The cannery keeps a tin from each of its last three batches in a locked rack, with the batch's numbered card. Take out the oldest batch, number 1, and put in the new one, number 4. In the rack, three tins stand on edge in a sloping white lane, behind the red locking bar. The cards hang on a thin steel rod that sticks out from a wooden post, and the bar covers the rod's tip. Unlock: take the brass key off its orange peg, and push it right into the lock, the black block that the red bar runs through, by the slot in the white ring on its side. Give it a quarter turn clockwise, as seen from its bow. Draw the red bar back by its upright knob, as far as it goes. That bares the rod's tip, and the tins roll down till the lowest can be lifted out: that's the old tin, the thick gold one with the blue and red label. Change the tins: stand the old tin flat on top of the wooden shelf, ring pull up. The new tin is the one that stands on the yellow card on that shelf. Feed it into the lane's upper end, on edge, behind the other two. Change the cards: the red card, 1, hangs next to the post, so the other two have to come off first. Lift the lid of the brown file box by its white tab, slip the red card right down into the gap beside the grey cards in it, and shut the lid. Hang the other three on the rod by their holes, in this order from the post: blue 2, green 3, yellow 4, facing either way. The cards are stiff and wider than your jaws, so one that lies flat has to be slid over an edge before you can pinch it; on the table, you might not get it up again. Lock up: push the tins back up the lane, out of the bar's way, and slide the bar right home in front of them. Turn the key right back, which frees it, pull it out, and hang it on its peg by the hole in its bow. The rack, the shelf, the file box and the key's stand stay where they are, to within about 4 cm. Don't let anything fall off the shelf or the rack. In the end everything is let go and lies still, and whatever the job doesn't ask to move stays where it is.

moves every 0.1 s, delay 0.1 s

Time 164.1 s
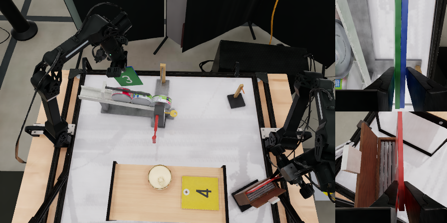C566 R597717280452583473454501589005 L462718391522597495510503599010

R500514499 L512503492
R500514500 L512503492
R500513500 L512504492499501500491
R500514500 L512504493
R499515500 L512503493
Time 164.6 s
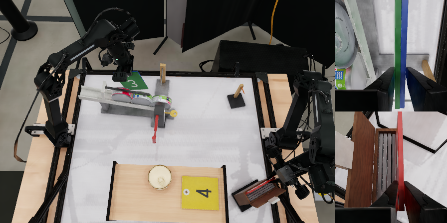C566 R596724280452583473454501589005 L468720387522597493512504599010

R499514500 L512503492
R500508500 L512503493
R500502500 L512503493
R500499500500500500514 L512503493
R500499500500500500512 L512503493500501500491
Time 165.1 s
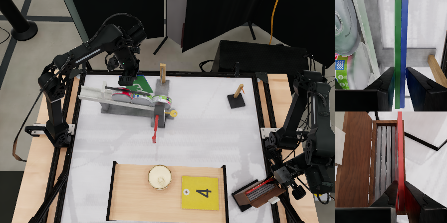C566 R596728280452583473454502589006 L474722383522597493512504599010

R500500500500500500510 L512503493
L513503494
R500495500 L513503494
R501490500 L514503494501500499491
R500487500 L513503494
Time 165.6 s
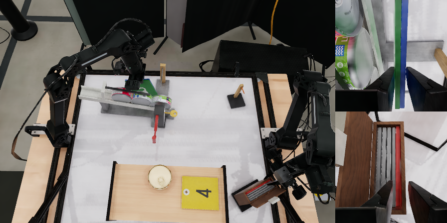C566 R596727280452583473454502589016 L480723380522597493513504599010

R500488500 L513503495
R500493500 L513503495500499499491
R500497500 L514503496
L514504496501499498491
L513503496
